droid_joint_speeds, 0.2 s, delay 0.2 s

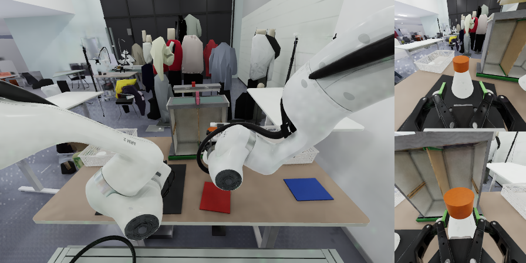R joints 52 2 -11 -137 -125 133 148, 549 -84 148, 97 5 -23, 5 -100 0, 61. L joints -33 -15 -21 -158 93 115 -142, 417 189 135, 93 30 -23, 30 -95 0, 81. Camera -102 -43 547, 88 4 -47, 3 -100 -4

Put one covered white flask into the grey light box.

[-0.14, 0.40, -0.10, 0.50, -0.15, 0.23, 0.07, 0.73, 0.00, 0.00, 0.00, 0.00, 0.00, 0.00, 0.00, 0.00]
